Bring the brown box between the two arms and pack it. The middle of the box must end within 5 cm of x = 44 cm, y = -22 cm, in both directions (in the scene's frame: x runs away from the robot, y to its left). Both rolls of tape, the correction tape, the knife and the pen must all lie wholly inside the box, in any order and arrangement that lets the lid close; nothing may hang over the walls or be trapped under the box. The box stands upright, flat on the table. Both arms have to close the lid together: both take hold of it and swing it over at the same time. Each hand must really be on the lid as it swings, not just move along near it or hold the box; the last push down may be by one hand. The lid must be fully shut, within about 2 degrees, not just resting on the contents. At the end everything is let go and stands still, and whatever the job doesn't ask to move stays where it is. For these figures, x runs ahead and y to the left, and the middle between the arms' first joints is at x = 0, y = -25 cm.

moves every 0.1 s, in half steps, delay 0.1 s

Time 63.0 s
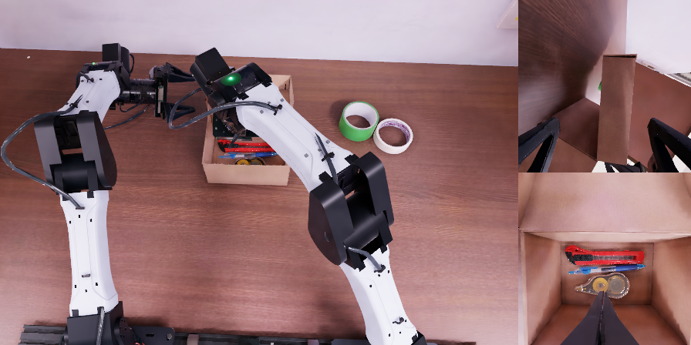C564 R490664357504593537600498496000 L461675391594530517520412543080

R499484503
R499488503
R500494500
hold
hold
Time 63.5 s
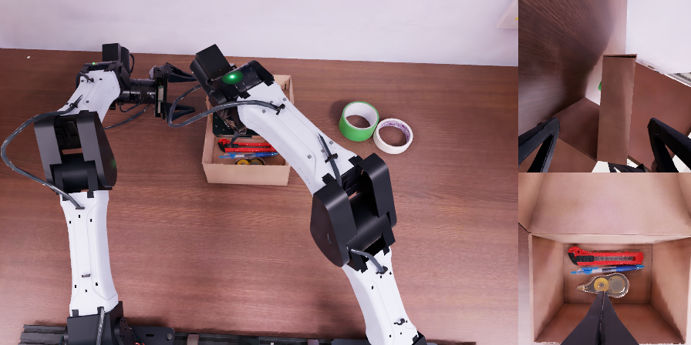C564 R489662357502592539600499496000 L461675391594530517520412543080

hold
R500504500
R500504500
R500504500
R500504500
R500504500
R499504498
R513474501503496503532
R528444505507494506532
R554442509503488503519
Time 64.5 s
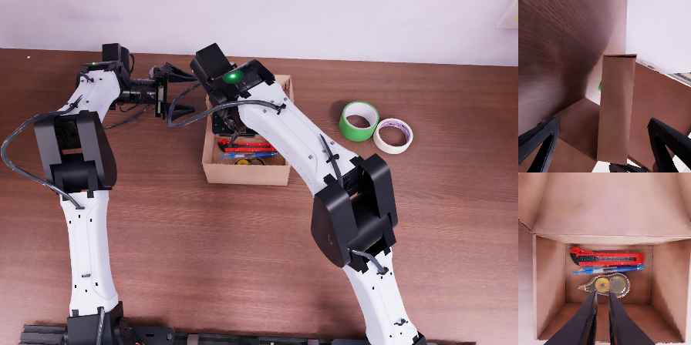C564 R489660358501592539600500497021 L461675391594530517520412543080

R581456515499484498500
R586486513493480494500
R586510507487476490500
R581518500485472491500
R581514500485470491500
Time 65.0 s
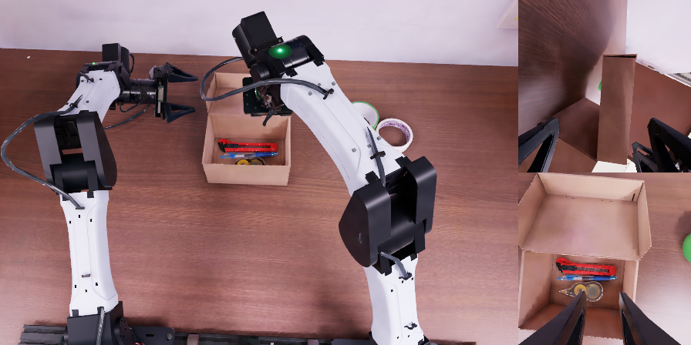C564 R506650363497591541600501506031 L461675391594530517520412543080

R557510495489478494500
R558506497489476496500
R564506496489476496500
R575506498489472496500
R559504501493478499500
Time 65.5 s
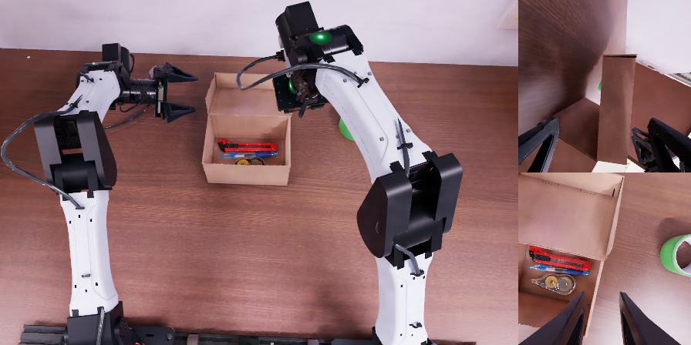C564 R521651365495593535598498518031 L461675391594530517520412543080

R558504497496476500500
R560506493496474500500
R570512489493472499500
R557514491493478499500
R557524486494478501500
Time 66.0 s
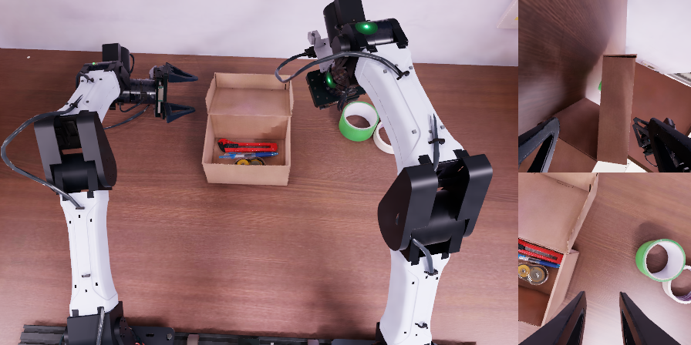C564 R536650367492594534596497529031 L461675391594530517520412543080

R559532481494474501500
R567536480494470502500
R552526484496478502500
R551528482499478503500
R552532480500476504500
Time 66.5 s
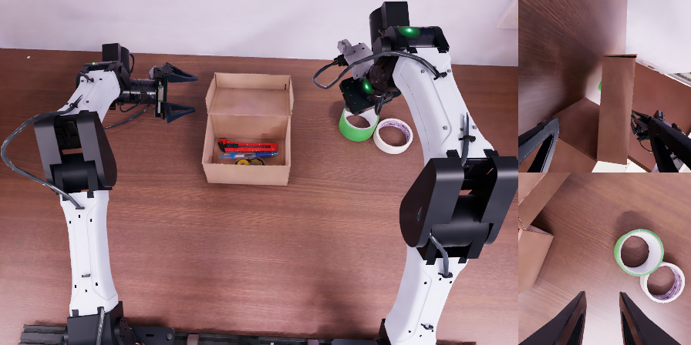C564 R549654365489594532592497539031 L461675391594530517520412543080

R559538475500472504500
R550530479500478504500
R545538478500478504500
R545542478500476504500
R551552471499472507500
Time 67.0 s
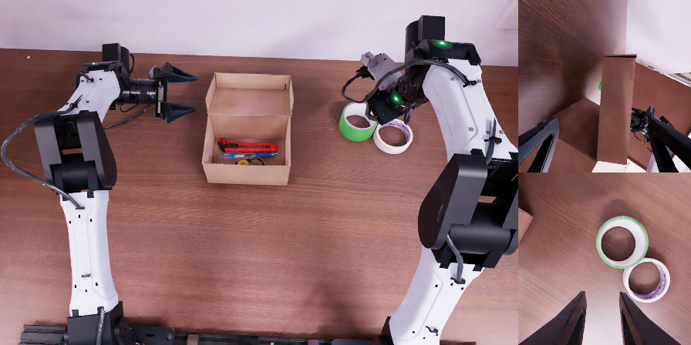C564 R562660363484593533586497550031 L461675391594530517520412543080

R546546476498478505500
R542552475498480505500
R532556478497480508500
R526562474495480509500
R525560476493484509500
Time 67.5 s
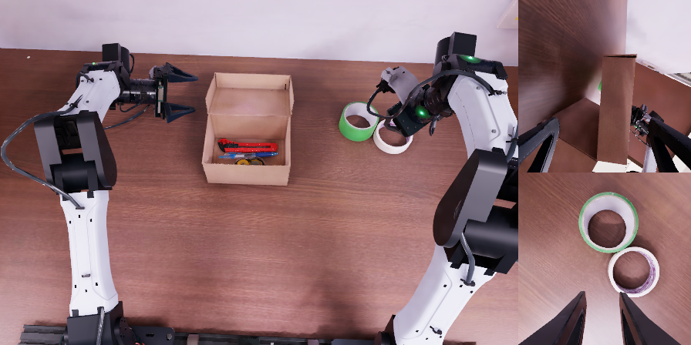C564 R573665360480592534581496559031 L461675391594530517520412543080

R518562477491486510500
R509562481491488510500
R505568481489490509500
R502570480487492510500
R502568480487492510500
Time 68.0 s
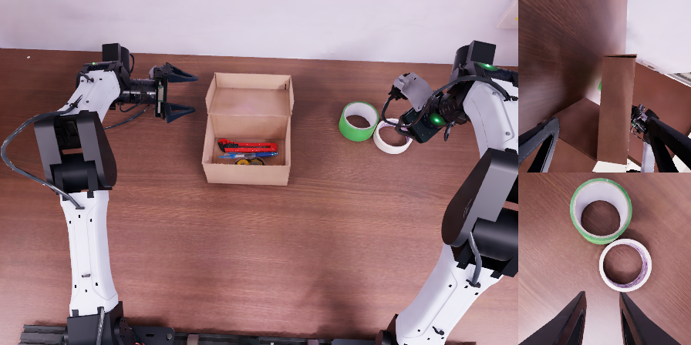C564 R578667359478591535578494563031 L461675391594530517520412543080

R502568480487494510500
R505566481487494510500
R502568480485494511500
R498562481485496511500
R495558483487498510500
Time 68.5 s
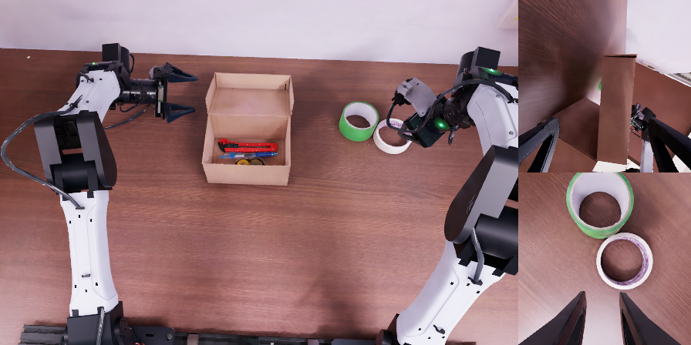C564 R580670358477591534576495565031 L461675391594530517520412543080

R491550484488498512500
R491550484488498512500
R491550484487500510500
R491550484487500510500
R491544484489500509500
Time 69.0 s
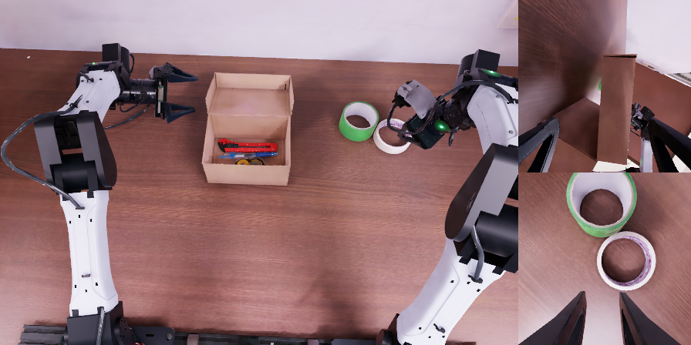C564 R580672358475591532575497566031 L461675391594530517520412543080

R495528489492500506500
R498510494
hold
hold
hold
R498506505
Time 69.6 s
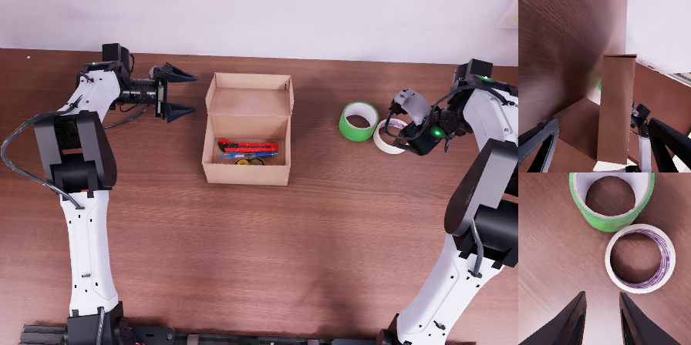C564 R579677356472592528575502566031 L461675391594530517520412543080

R496514511
R490538522
R485556535
R478570536
R469574533
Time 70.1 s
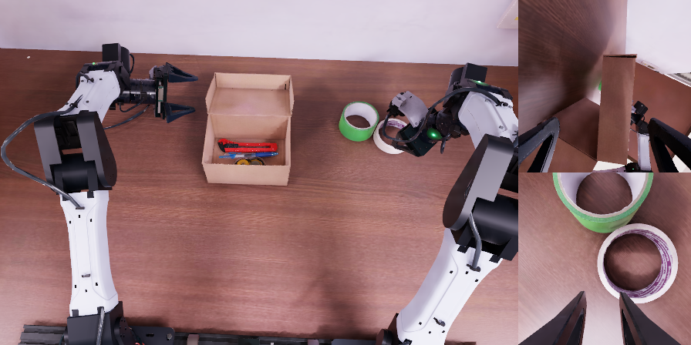C564 R579685360472592529575502566031 L461675391594530517520412543080

R469556524
R474542516
R484522509
R488510507
R489506505
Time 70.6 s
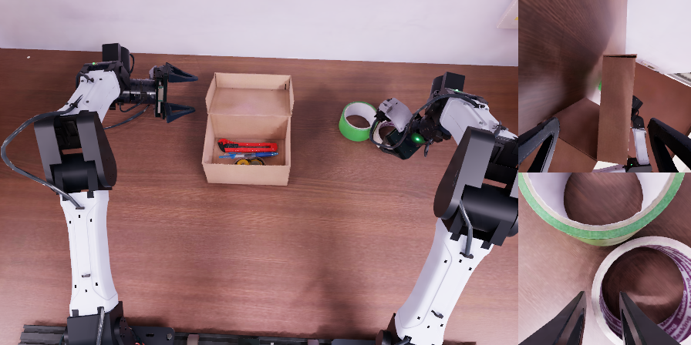C564 R577692363472592528575503566031 L461675391594530517520412543080

R489506505
R489506505
R491504504
R496504502
R502504499
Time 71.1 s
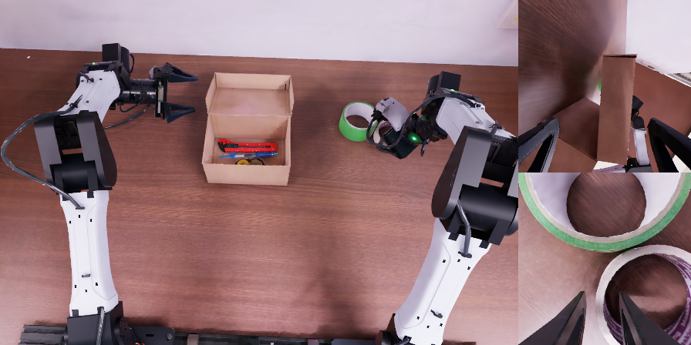C564 R575692363472592528575503566031 L461675391594530517520412543080

R504504498499502498469
R502502499500500500469
R502500499500500500489
R502498499500500500492
R506454508507500497492
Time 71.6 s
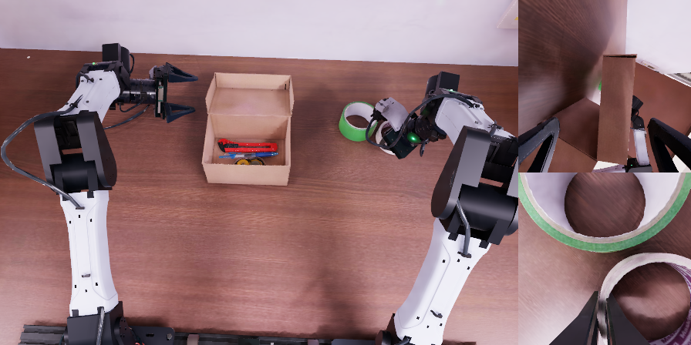C564 R575693363472592529576502566008 L461675391594530517520412543080

R510410518515500495492
R514364513517498495492
R521318513521498493492
R525330526526500491492
R528318525531500491492
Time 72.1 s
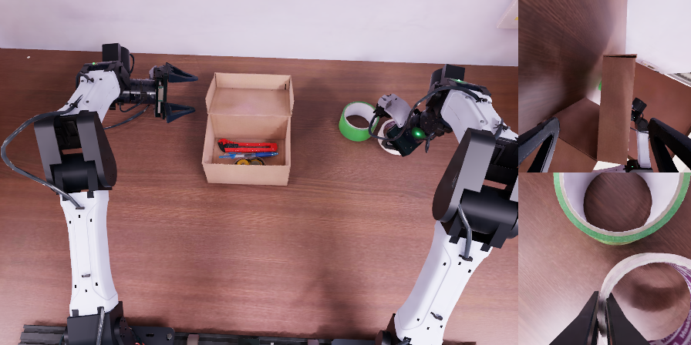C564 R575680362472592527575504566008 L461675391594530517520412543080

R526320504523498492492
R523356503519498494492
R498352510525506493492
R467350499522514495492
R442376492516520497492
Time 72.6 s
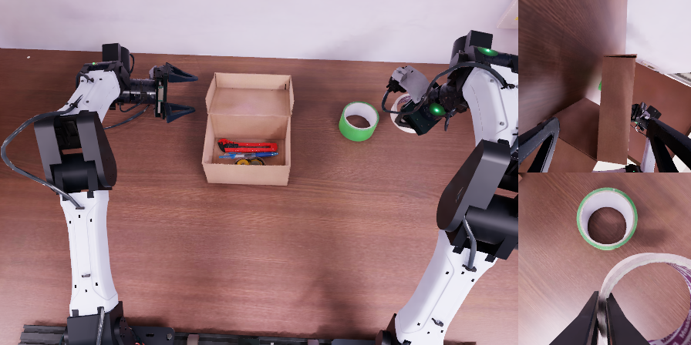C564 R575664361473592529576502565008 L461675391594530517520412543080

R420400497516522497492
R414432492512526502492
R439460485505524502492
R443464485503526503492
R441456491507528501492
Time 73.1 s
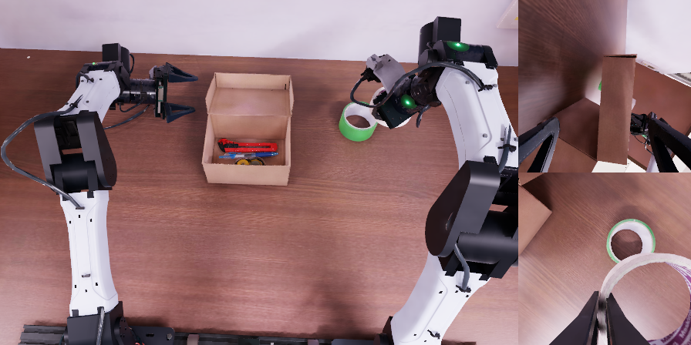C564 R558657360477592533583501555008 L461675391594530517520412543080

R424444491509528500492
R442440492512524502492
R447442494512526502492
R446446495512528502492
R430446493510530502492
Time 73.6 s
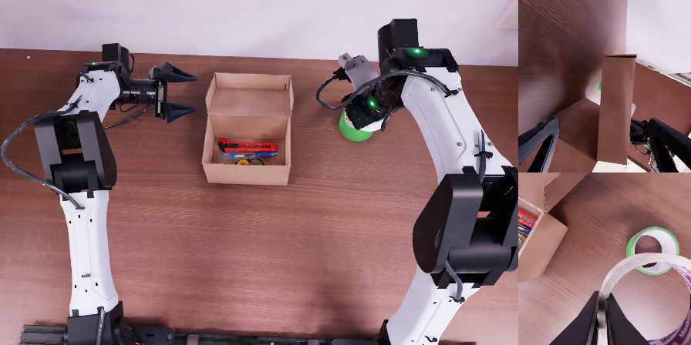C564 R544655359482592535590501544008 L461675391594530517520412543080

R445448493510524502492
R449450498512526502492
R448452505511528500492
R431454508511528500492
R444454511512524502492
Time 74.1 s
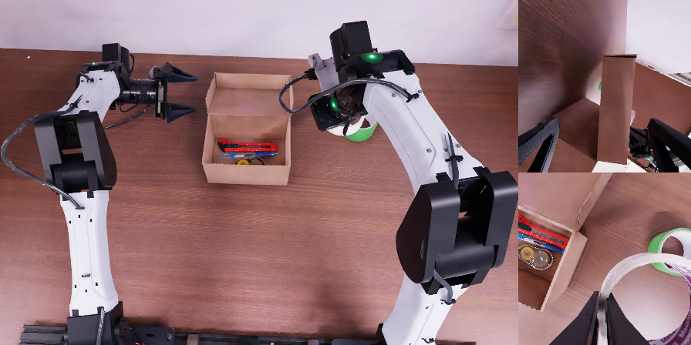C564 R529655358486592535594501534008 L461675391594530517520412543080

R445460515510526502492
R445474513507530501492
R429478513505530502492
R443476509505524502492
R446476510507526501492
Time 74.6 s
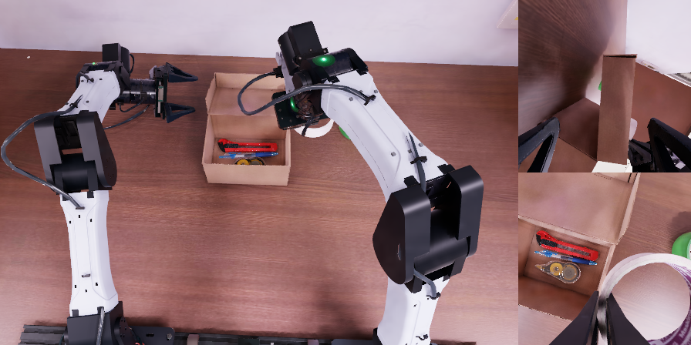C564 R512654357490592537598502522008 L461675391594530517520412543080

R443480509506530499492
R430484509506530499492
R445484509507524501492
R454488509509524500492
R462486514509524500492
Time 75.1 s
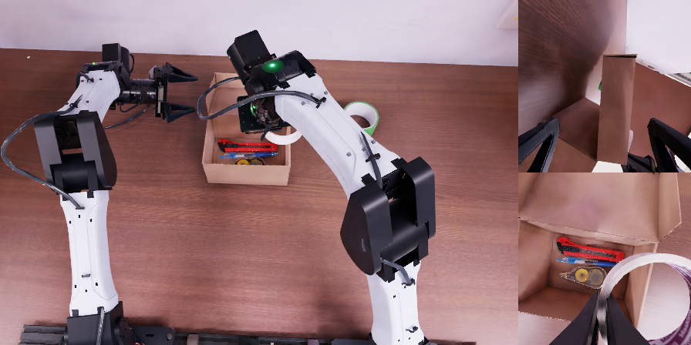C564 R499657356496593536600501509008 L461675391594530517520412543080

R460488513509524500492
R463490510509520500492
R472488510509518500492
R481480512509514500492
R491480515509510500492
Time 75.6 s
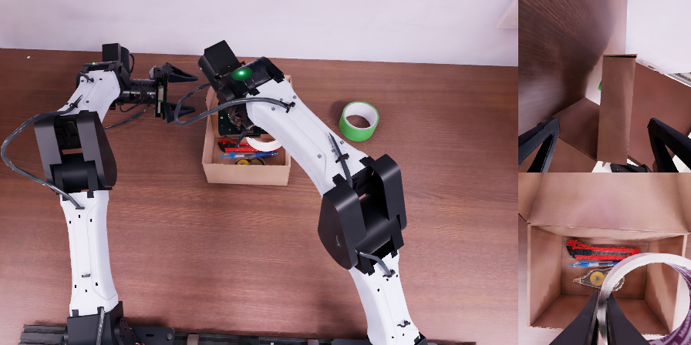C564 R491660356500593536600500500008 L461675391594530517520412543080

R497484514508508499492
R499488513508506499492
R497490512508504499492
R496490511508504499492
R496492511506504499492
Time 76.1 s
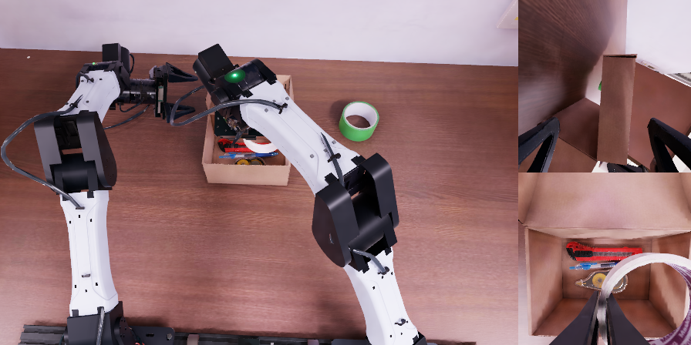C564 R490662356502593536600500496008 L461675391594530517520412543080

R498494510506502499492
R500490511506502499492
R501486508506502499492
R503486507
R503486507
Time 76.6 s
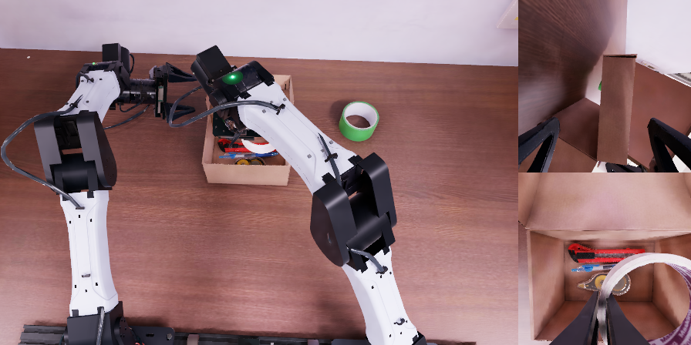C564 R489663357502593536600500495008 L461675391594530517520412543080

R503486507
R502486506
R502486506
R500488504
R499488503
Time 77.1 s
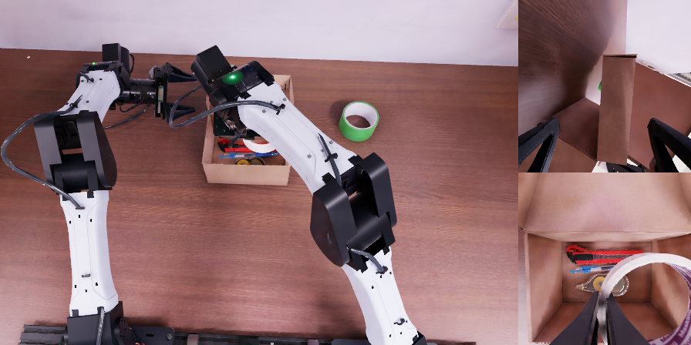C564 R490663357503593537600499495008 L461675391594530517520412543080

R497488503
R497490503
R498490501
R498494501
R500496500
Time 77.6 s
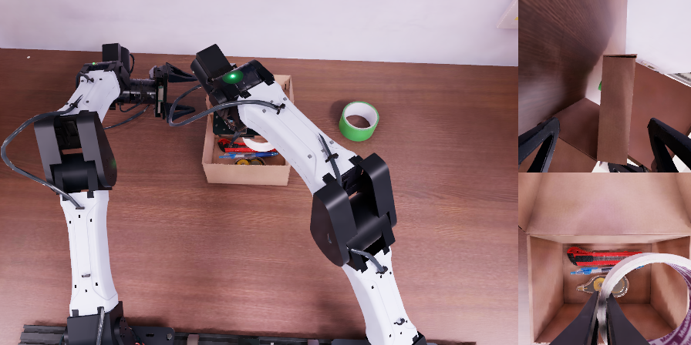C564 R490662357503592538600499494008 L461675391594530517520412543080

R500496500
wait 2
R504514494497500499492
R509530492496500495492
R515558494494500496492
R520580496493500494492
R525590498494500496492
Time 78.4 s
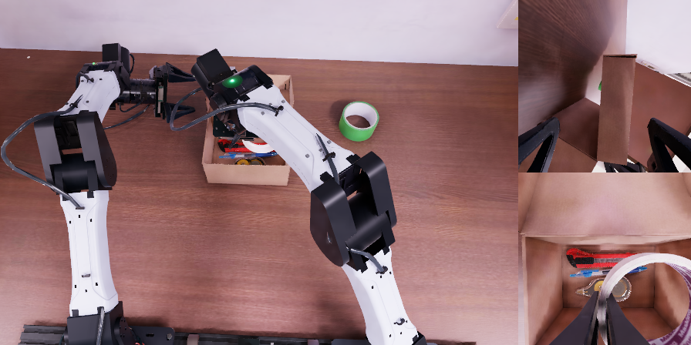C564 R489666358503592539600499494008 L461675391594530517520412543080

R529596503494500496492
R530582500491500495492
R528576505494500496492
R527582512495500498492
R527582508491500495492
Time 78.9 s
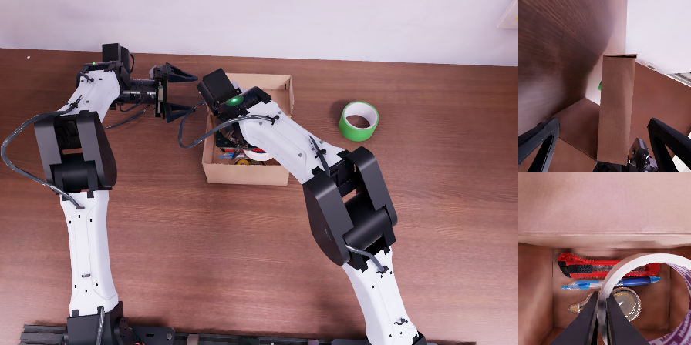C564 R489678361500590543600502495008 L461675391594530517520412543080

R525576502489500494492
R523558499489500496492
R522546495492500497492
R524540494489500496492
R523538492489500496492
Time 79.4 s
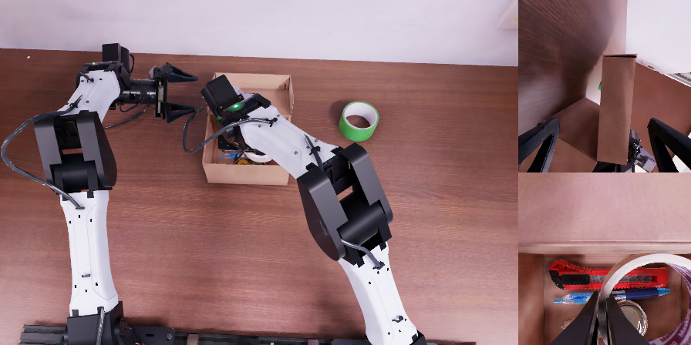C564 R490683362501591543600501495008 L461675391594530517520412543080

R523536492489500496492
R521536493489500496492
R518534492492500497492
R514530492492500497492
R506516493496498500514
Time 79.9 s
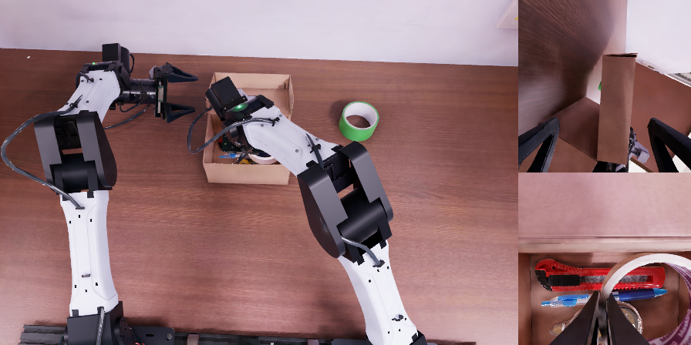C564 R492686362503592540600499495008 L461675391594530517520412543080

R497504499498498501511
R492454506507500506508
R487408514515500509500
R488362512516500511500
R486316513519500514500
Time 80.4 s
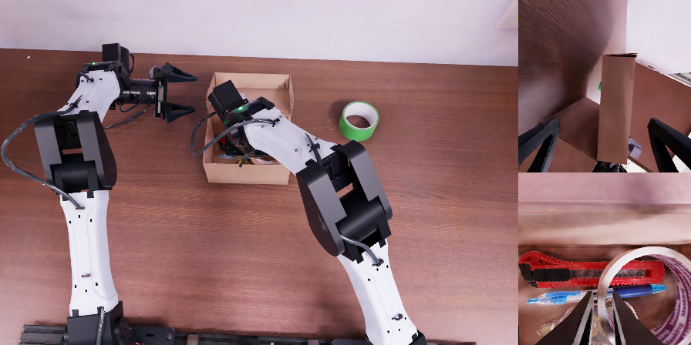C564 R494687359505594535600496495019 L461675391594530517520412543080

R480326520524500516500
R494316520527498517500
R517320508520498511500
R515356509517498510500
R536384517517496510500
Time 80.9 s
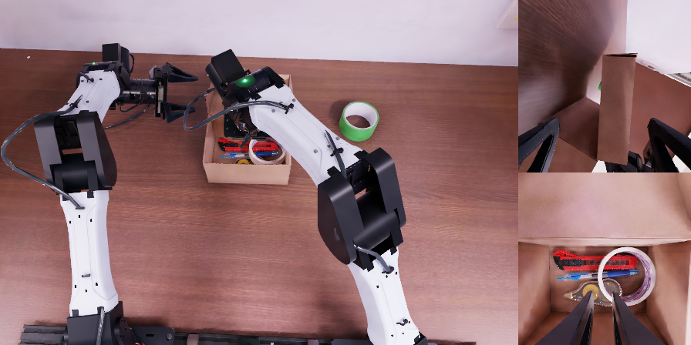C564 R495663360502592539600500496019 L461675391594530517520412543080

R558414512513492505500
R578432508507490501500
R557444501507490501500
R554448503508488503500
R560452507508486503500
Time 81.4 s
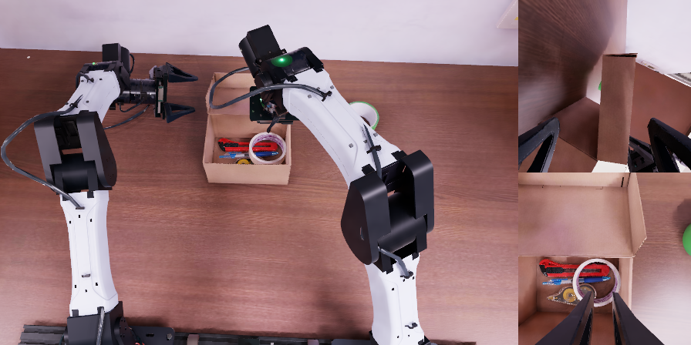C564 R509658363501592540600499498019 L461675391594530517520412543080

R569450509509484505500
R554448509511488504500
R552450508512488503513
R554456509512486503513
R565462509510482502507
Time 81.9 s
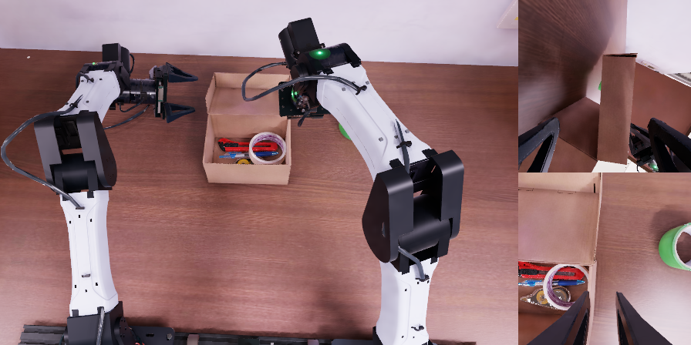C564 R522658366499592540600500504031 L461675391594530517520412543080

R552460508510488502500
R552466508510486502500
R552472510510486502500
R557480510508482503500
R550476509507488501500
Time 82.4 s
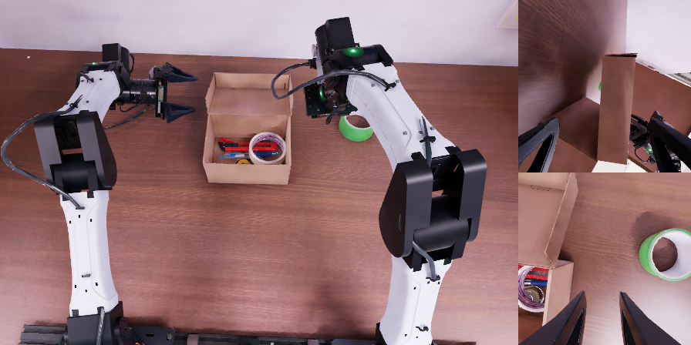C564 R536661369497592539600500510031 L461675391594530517520412543080

R549484512507486501500
R550494515505486502500
R554508520503484503500
R549512518503486501500
R551516522503486501500
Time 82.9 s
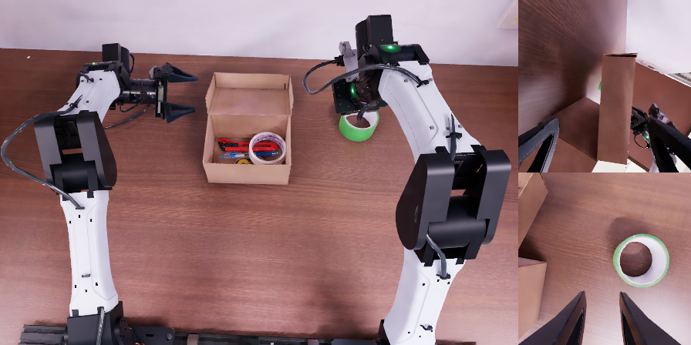C564 R550662371495592539599499514031 L461675391594530517520412543080

R553510527504484500500
R564506533507484501500
R549494533510486502500
R545488528510486502500
R537486530510486502500
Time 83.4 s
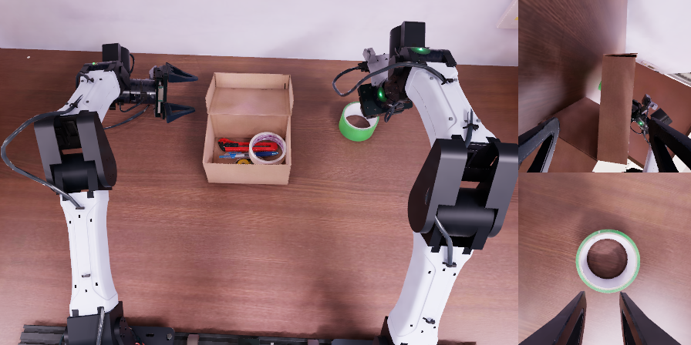C564 R563668373493593537598500520031 L461675391594530517520412543080

R534488529510486502500
R534492522507488501500
R529492518505490502500
R513484516505492502500
R507486512505494502500
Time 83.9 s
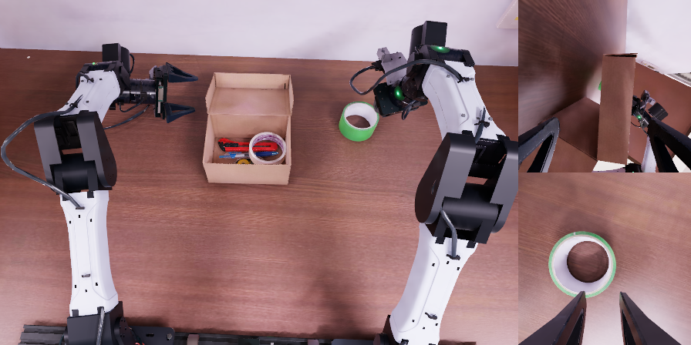C564 R571670376491592537597500525031 L461675391594530517520412543080

R505490511505494502500
R506494508503496503500
R508498508
R508498508502498504500
R508500508502496504500
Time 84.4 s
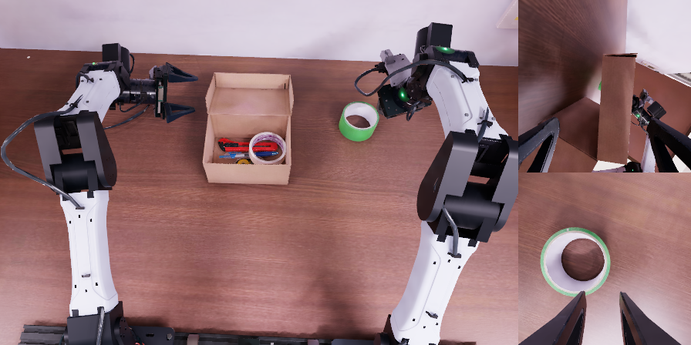C564 R572672375490593537596500527031 L461675391594530517520412543080

R506496508
R502490510
R498482512
R496480511
R497480512
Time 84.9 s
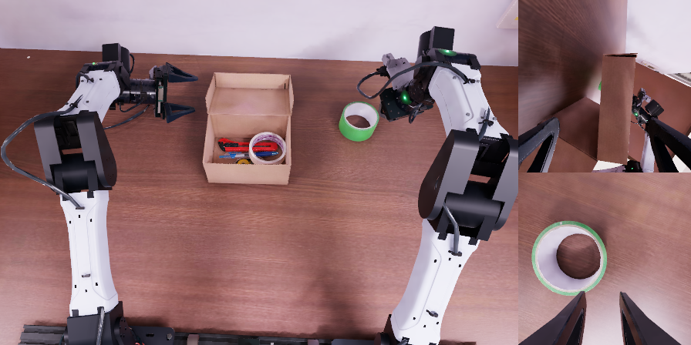C564 R574674375489593535596501528031 L461675391594530517520412543080

R497480512
R498482510
R498490505
R498496501
hold
